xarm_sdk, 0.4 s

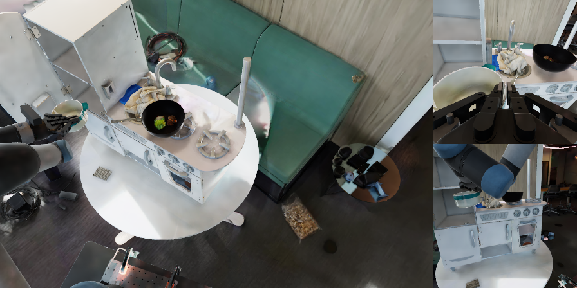R 511 413 588, 82 -38 -43, -38 -92 9, 6. Camera 52 -321 1535, 49 18 -85, 35 -94 0
arm.set_servo_cartesian([510.9, 413.3, 587.7, 168.7, -64.1, -12.0])
arm.set_gripper_position(58)

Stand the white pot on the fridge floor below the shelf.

arm.set_servo_cartesian([601.9, 458.9, 533.0, 173.8, -62.9, -20.7])
arm.set_gripper_position(0)
